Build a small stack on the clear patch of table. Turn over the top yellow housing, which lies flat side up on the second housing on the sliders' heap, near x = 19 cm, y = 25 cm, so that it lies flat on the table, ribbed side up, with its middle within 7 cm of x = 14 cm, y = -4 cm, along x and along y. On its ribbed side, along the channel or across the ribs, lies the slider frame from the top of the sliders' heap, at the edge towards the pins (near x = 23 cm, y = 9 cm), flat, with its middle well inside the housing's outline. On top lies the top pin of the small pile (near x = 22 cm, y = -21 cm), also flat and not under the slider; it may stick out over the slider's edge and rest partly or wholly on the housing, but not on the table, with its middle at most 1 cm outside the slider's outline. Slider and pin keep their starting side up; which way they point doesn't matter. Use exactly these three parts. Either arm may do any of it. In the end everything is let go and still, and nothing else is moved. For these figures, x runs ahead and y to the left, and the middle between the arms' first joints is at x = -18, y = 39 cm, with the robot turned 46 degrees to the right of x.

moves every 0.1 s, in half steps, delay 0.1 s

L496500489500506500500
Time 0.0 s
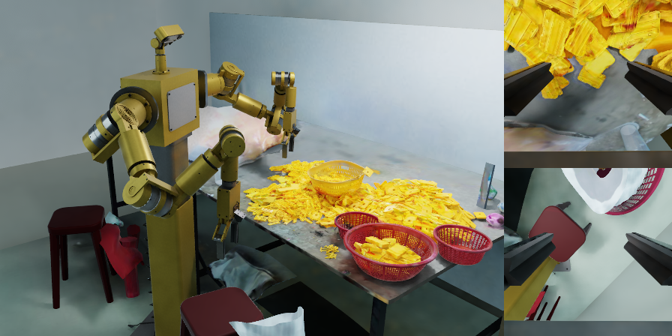C519 R483685583496600502464500407090e439632562 L546684811498600501463500407092e536637853

R504500501 L491502480500514500500
R505500502 L489504476500516500500e510478505
R504502501 L489504476500514500500e513468512
R503502501 L495502485502514499500
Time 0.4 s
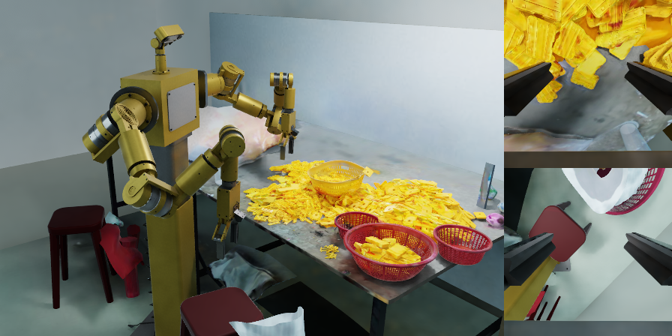C519 R483685583496600502464500407090e438632562 L543684805498600500454499411092e537635852

L493502481502514499494
L491502476500514500494e511482494
L489502476500516500500e512478498
L493500481502514499500
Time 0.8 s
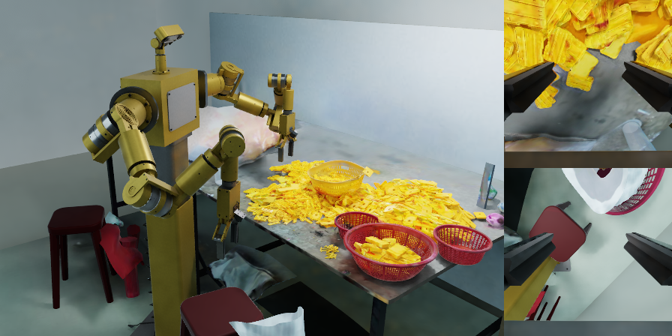C519 R483685583496600502464500407090e438632562 L542685800499600500445500417086e539632850

L492502477500514500500
L491504476500516500500
L490504478500516500500
L489502476500516500500e508486486
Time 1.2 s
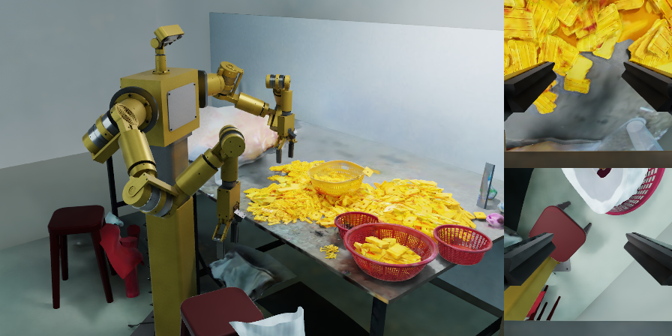C519 R483685583496600502464500407090e438632562 L540685794500600500436500423086e541631846

L489504476500514500500e510484486
L492502479502514499500
L490502478503514501495
L489502474500516500495
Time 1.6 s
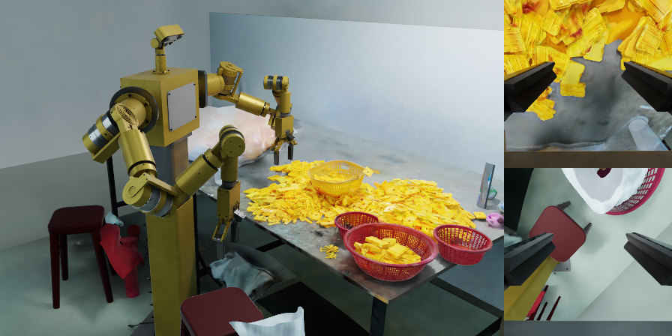C519 R483685583496600502464500407090e438632562 L539685789500600500429500429085e542630843

L489504476500516500500
L489504476500516500500
L489504476500514500500
L489504476500514500500
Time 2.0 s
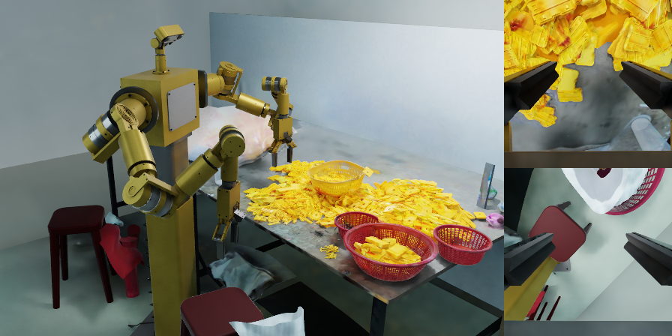C519 R483685583496600502464500407090e438632562 L537686783501600500421500439081e543630837

L489504476501516502500
L491502476501516502500
L491502476500514500500
L489504476500514500500
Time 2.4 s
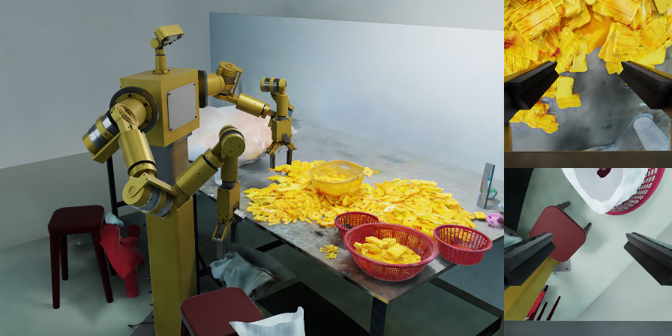C519 R483685583496600502464500407090e438632562 L535686777501600499415500448081e543630831

L489504476502516499494
L489502476502516499494
L489502476500514500500
L489504476500514500500
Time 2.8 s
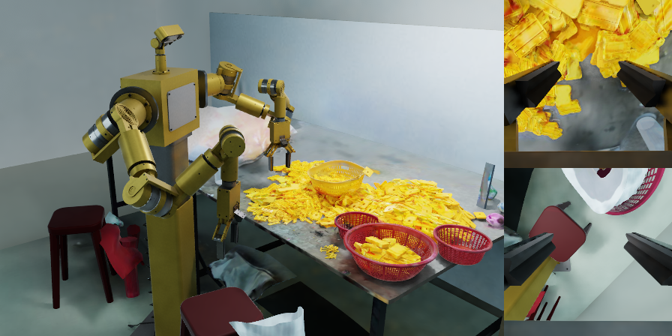C519 R483685583496600502464500407090e438632562 L533687772501600499409501458075e543629826

L490504478500514500500
L489504476500514500500
L489504476500516500500
L489504476501516502500
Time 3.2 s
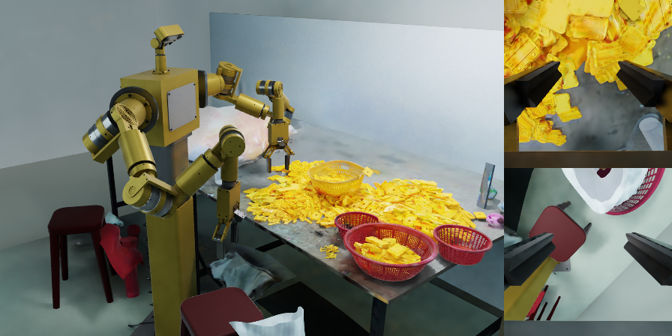C519 R483685583496600502464500407090e438632562 L531687766502600498405501468075e543629821

L489504476501514502500
L491504476500514500500
L492502477502514499494
L490502478502514499494
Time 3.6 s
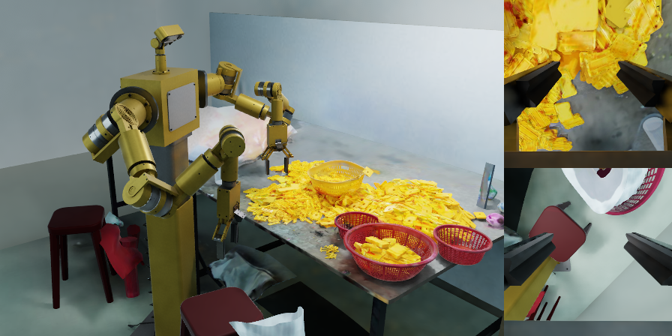C519 R483685583496600502464500407090e438632562 L529688761502600499402501478074e542628816

L489504476500516500500
L489504476500516500500e491508476
L489504476500514500500e490508474
L487504475501514502500
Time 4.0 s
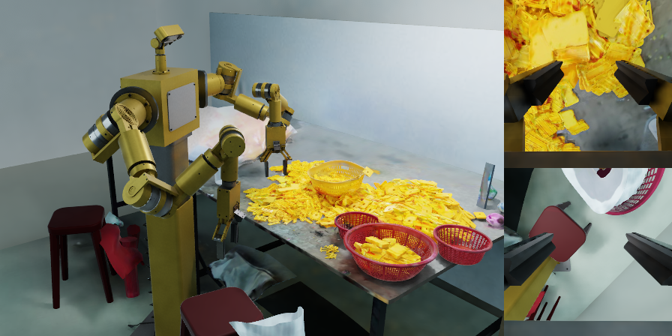C519 R483685583496600502464500407090e438632562 L528688755503600498401503489069e541628811

L489504476501514502500
L489504476500516500500
L490504478502516499500
L490504478502514499500
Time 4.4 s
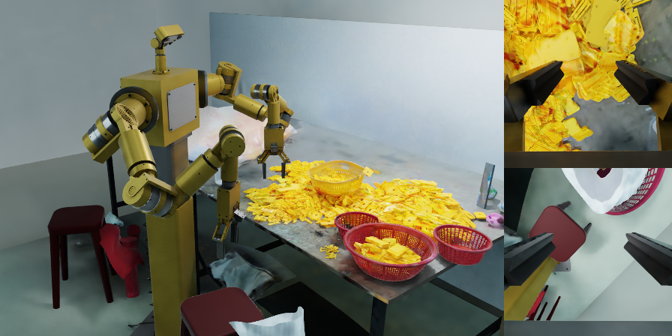C519 R483685583496600502464500407090e438632562 L526689749502600498400502501069e540628806

L491504476500514500495
L491504476500514500495
L490504478500514500500
L490504478500514500500
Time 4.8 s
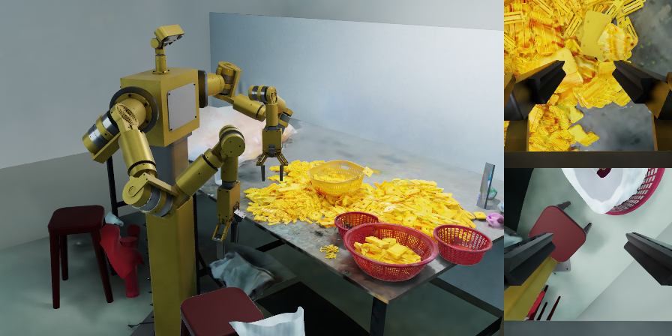C519 R483685583496600502464500407090e438632562 L524689743503600497401503511065e538627802

L492504477501514502500
L496502489501508502500
L495506493502506499500
L493510488502510499500
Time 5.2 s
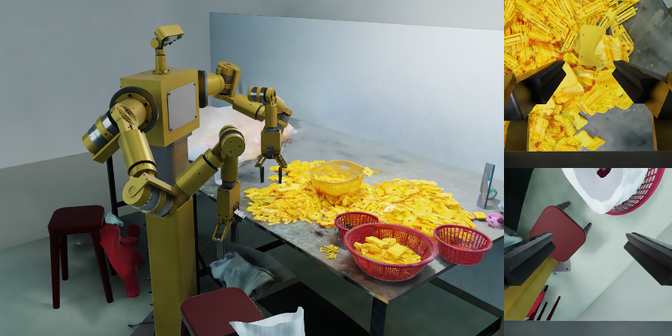C519 R483685583496600502464500407090e438632562 L523690739503600497402503519065e538626799

L493510486500512500500
L493510488500510500500
L494510489501508502500
L495508493503508501500
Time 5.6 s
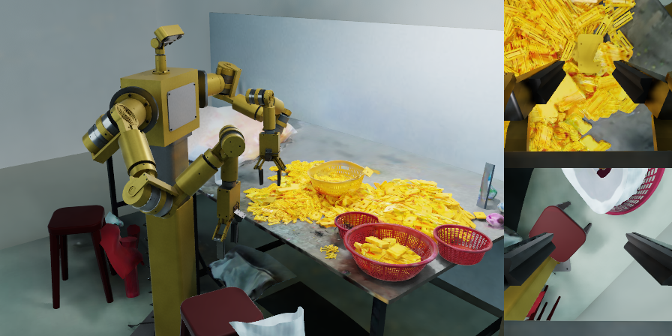C519 R483685583496600502464500407090e438632562 L521691736502600496404503526065e537626797

L497512499
L498514501
L499514503
L499512504
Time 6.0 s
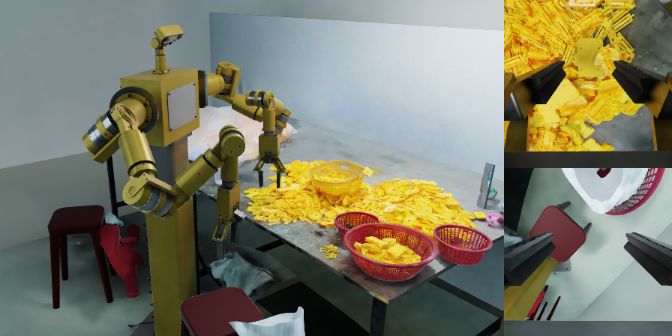C519 R483685583496600502464500407090e438632562 L521693734503600496404504528065e536626796

L499512504
L499512504
L499510504
L499510504
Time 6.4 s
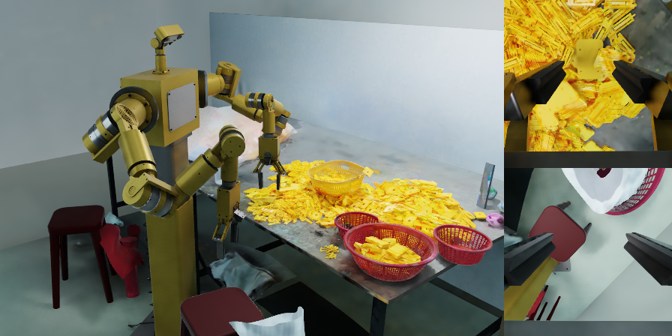C519 R483685583496600502464500407090e438632562 L521694734503600496404504528065e536627796

L499510504
L499508504
L499508504
L499508504
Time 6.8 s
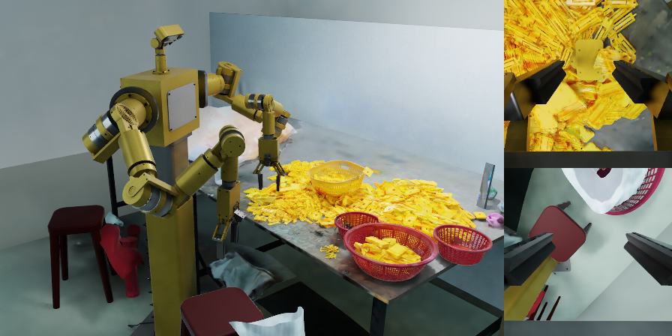C519 R483685583496600502464500407090e438632562 L521696734503600496404504528065e535628796

L499508504
L499508504
L500508506
L499508504
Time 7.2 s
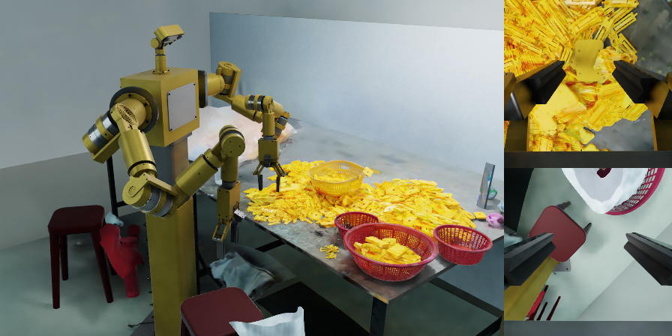C519 R483685583496600502464500407090e438632562 L521697734503600496404504528065e535628796

L499508504
L499508504
L499508504
L499506504
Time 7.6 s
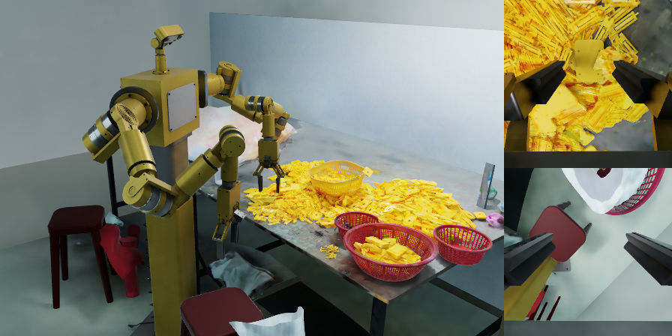C519 R483685583496600502464500407090e438632562 L521698734503600496404504528065e535629796

L499504504
L499504504
L499502504
L501502504
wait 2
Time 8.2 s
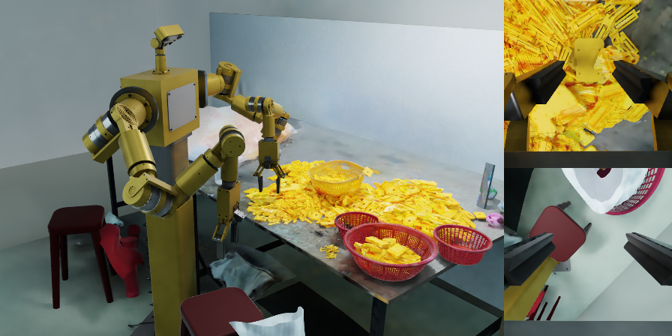C519 R483685583496600502464500407090e438632562 L521698734503600497404504528065e535629797

hold
hold
L500506500497500499486
L499512498497500499486
L498516501498500501491
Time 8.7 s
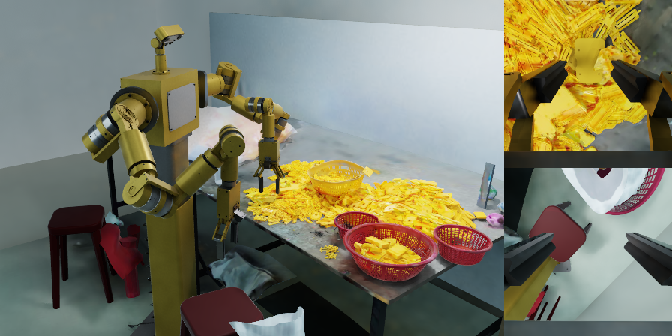C519 R483685583496600502464500407090e438632562 L521699734503600496404504528051e535630798

L500514500
L500512500497500499500
L500510500
L500508500
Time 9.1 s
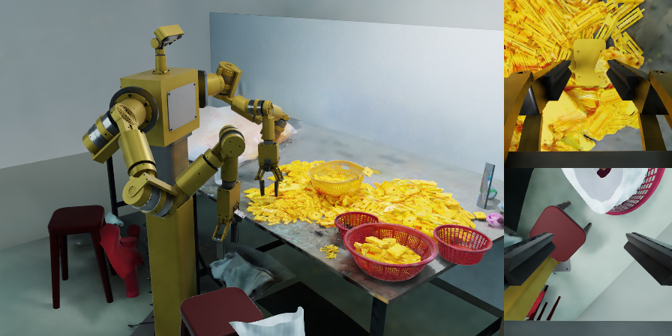C519 R483685583496600502464500407090e438632562 L521702734503600494404505528050e535632799

L500508500
L500508500
L498508501
L500506500
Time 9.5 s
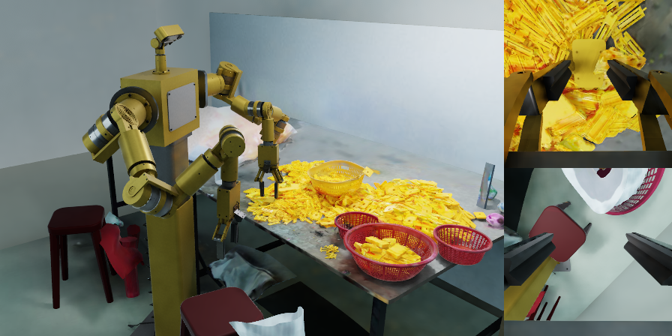C519 R483685583496600502464500407090e438632562 L521703734503600494404505528050e534633799

L500506500
L500506500
L500504500
L501504502
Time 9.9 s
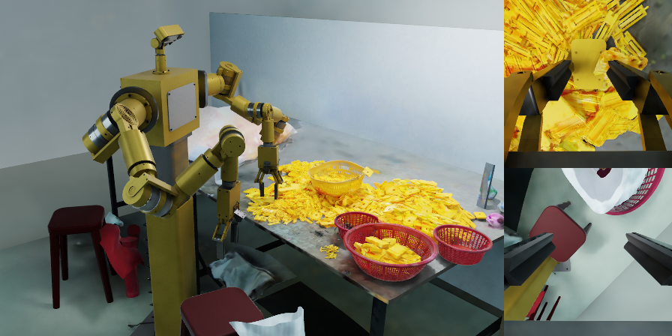C519 R483685583496600502464500407090e438632562 L521704734503600494404505528050e534633800

L501504502
L500504500
L500504500
L500506500
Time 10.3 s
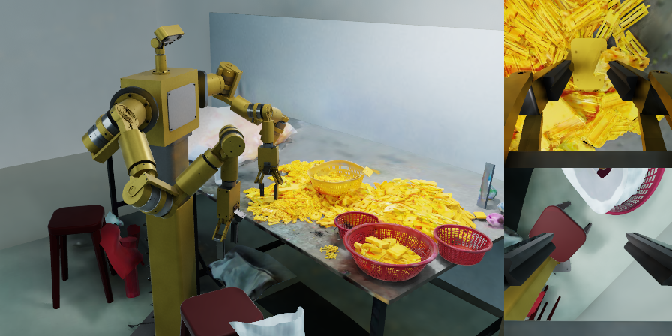C519 R483685583496600502464500407090e438632562 L521705734503600494404505528050e534634800

L500506500
L500506500
L500504500
L500504500
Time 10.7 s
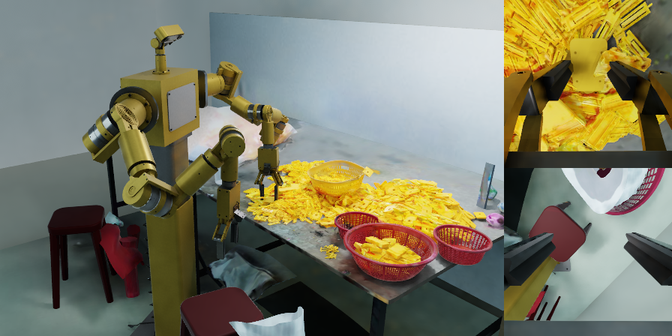C519 R483685583496600502464500407090e438632562 L521706734503600494404505528050e534634800

L500502500
hold
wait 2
L500500500500502500495
L501500502500502500495
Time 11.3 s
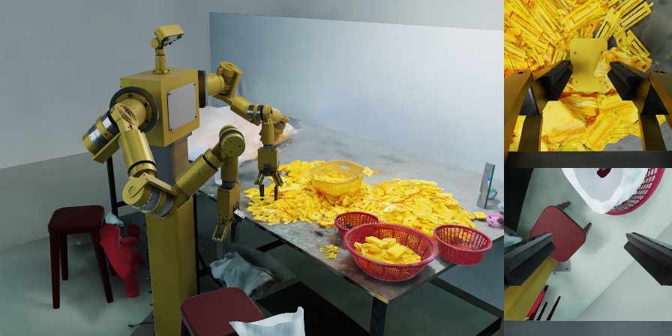C519 R483685583496600502464500407090e438632562 L521707734503600494404505529049e534634800

L500500500500500500491
L500500500500500500493
L500500500500500500495
L500500500500500500495
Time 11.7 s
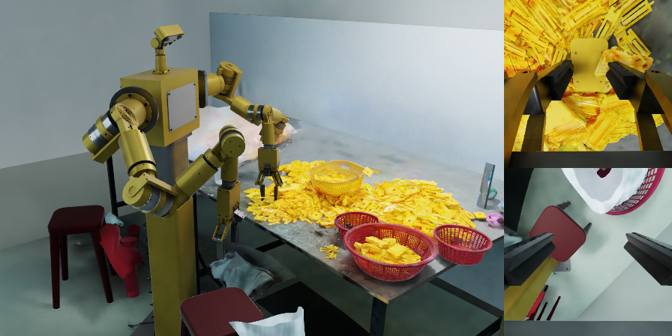C519 R483685583496600502464500407090e438633562 L521707734503600494404505529046e534634800

L500500500500500500505
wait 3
R504498511502496495500 L500494500
R508496523505492490500 L500488500
R507496525505492490500 L500486500
R507496525503494490500e478484476 L499486498
R507498519503494490500e476476470 L501490497
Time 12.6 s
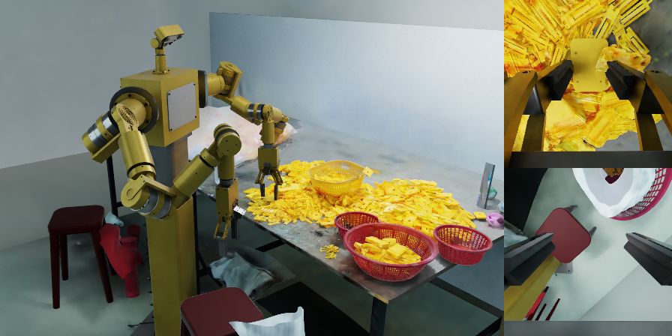C519 R485685590504600506470507405090e436633561 L521705735503600495404505529046e534633800

R503496508501494491500 L501484497
R504496518503494490500 L499476498
R507496525505492490500 L501470496
R507498525505492490500e480490482 L501470496
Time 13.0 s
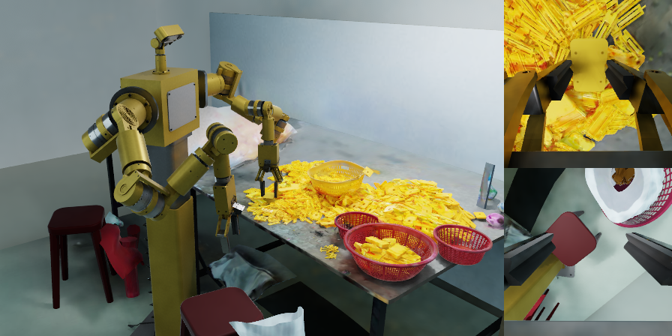C519 R487683593511599509476511404090e433631558 L521701734503600495404505529046e535631799

R504498518504494492500e480484480 L501478496
R502498510502494493500 L500486494497498503500
R508496521503492490500 L499488492495494510500
R506496523502492489500 L501488491496492512500
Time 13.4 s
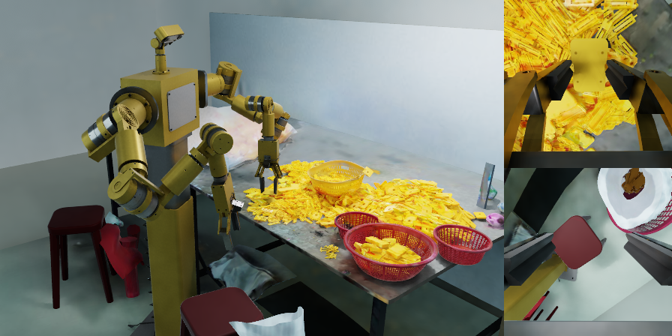C519 R488683598517598512482515403090e429631555 L520697733500600493404502527046e536629798

R507496525504492488500 L503486490495492510500
R504500516504496492500 L502490493496494506500
R504500518504496492500 L500492494495494508500
R506498523503492490500 L499492492494492513500
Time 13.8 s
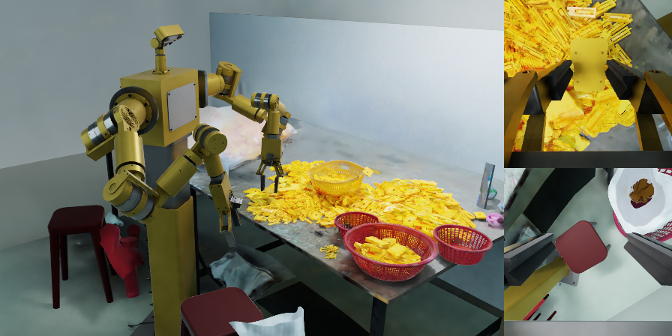C519 R490682603524596516488520403090e426632554 L520694731494599489403496522046e537629800

R507496525505492490500e480494486 L502492493495490515500
R507496525505492490500e477492485 L502492493496490512500
R503500514502494493500 L502496495496494508500
R502500516502494493500 L500494494495494510500
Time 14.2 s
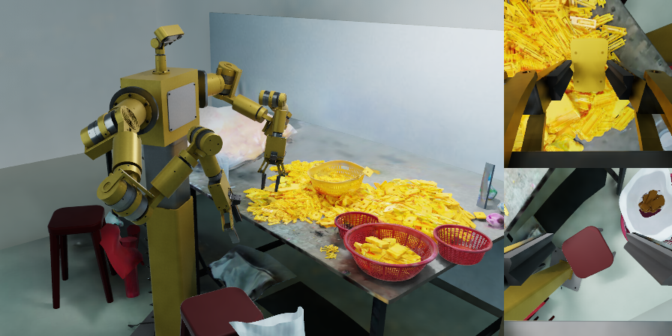C519 R492681608530593521495523403090e422628551 L520693729486598485402489517046e538630803

R506496523505492490500 L499492492496492512500
R506496521504492488500e438356435 L500492489496490512500
R502498510500494487500e445360448 L500492489494490513500
R501494497498498490500e465414474 L502494493495494510500
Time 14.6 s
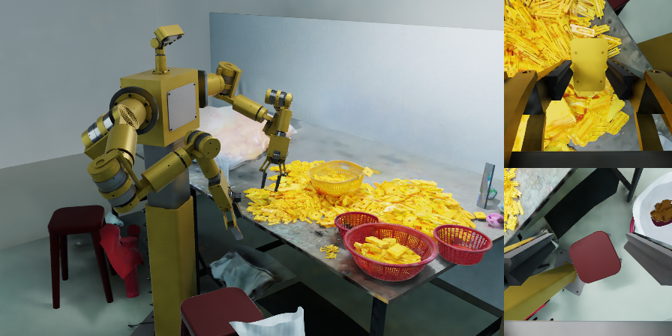C519 R493681616536589527503528404090e415616544 L520691727478595480403480511046e538630805

R508488504501496491500 L500494494497494510500
R511490519502492489500 L499492492496492512500
R506496523503492490500 L500492489494490513500
R511490524504492488500 L500492489494490513500
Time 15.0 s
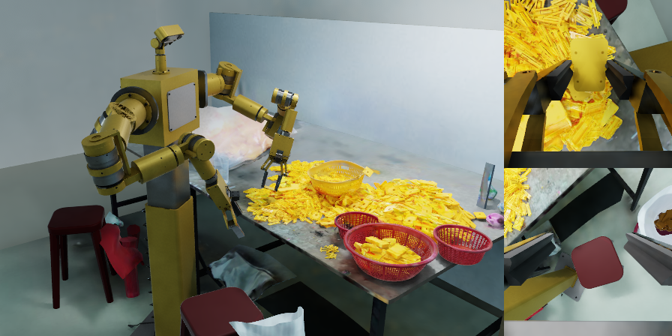C519 R494680618540587530508529405090e410605541 L520690725472593476404473508046e539631807

R506496517503496490500 L500496494497494510500
R505496515504496492500 L500496494497494510500
R511492524505492490500 L499492492494492513500
R506498523503492490500 L501492491494490513500
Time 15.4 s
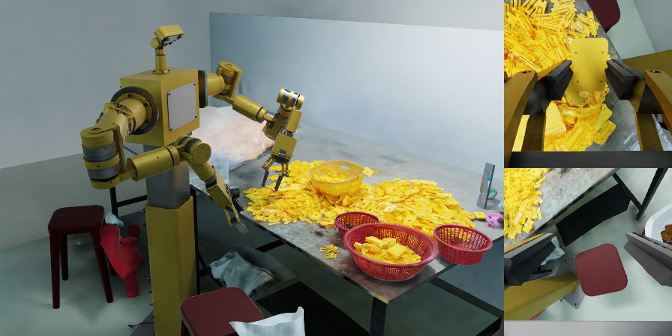C519 R497678624545582536516532407090e407601540 L519688723465589470407464503046e539632809

R505496526504492488500 L501492491496490512500
R507494519503494490500 L499494492497494510500
R504496518502494493500 L499494492495494510500
R509494524505492490500 L501492491493492511500
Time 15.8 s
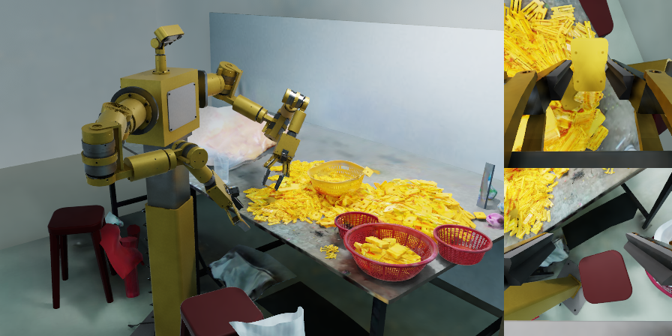C519 R498678628550577540523532408090e406599540 L519686721459585465410457499046e538634811

R507494525505492490500 L501494491496490512500
R505498526505492490500 L498494490497490514500
R505498519504494492500 L499494492495494510500
R502502518504496492500 L500494494495494508500
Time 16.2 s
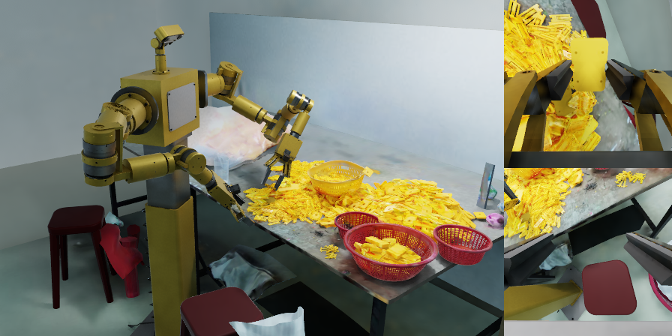C519 R500676633553572545531533411090e405599540 L519685719455580460414450496046e538636813

R506498523505494490500 L499492492496492512500
R505498526503492490500 L499494492497492514500
R507498525505492490500 L500492489494490513500
R503498520504494492500 L500494494495492510500
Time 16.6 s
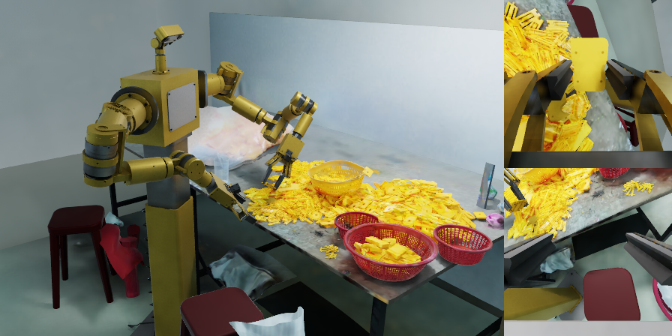C519 R502675639557565551539533414090e405600540 L519683717450573454419441493046e537638815

R502500518504494492500 L501496496497494510500
R507498525505492490500e509494501 L500494489496492512500
R505500526505494492500e513494502 L500492489494492513500
R510492526504492488500 L498492490494492513500
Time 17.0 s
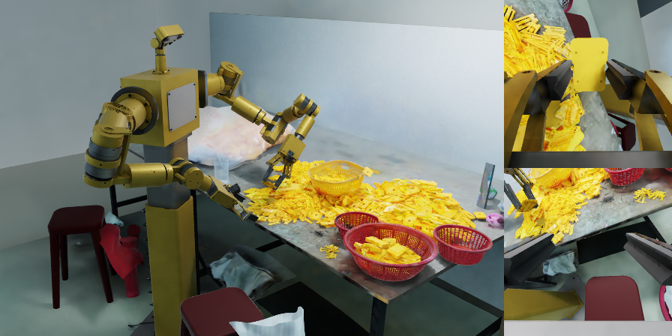C519 R503675644558560555545533417090e406600540 L519681715447567449425434491046e536640817

R506496521504494492500 L500494494497492510500
R503502520502494495500 L500496494497494510500
R507498525503492490500 L498492490494492513500
R505498526505492490500 L498492490494490513500
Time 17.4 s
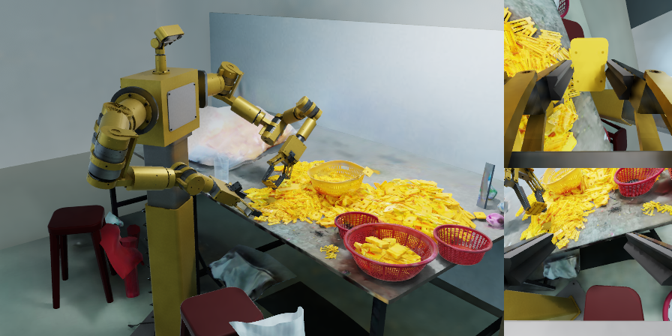C519 R505673649559554560552531420090e408602541 L518680713445561443431428490046e535642819

R506498528505492490500 L499494492496492512500
R503504520504494494500 L500496494497494510500
R503502520504494494500 L499494492497494510500
R504500524505494492500e506526504 L499494492496492512500
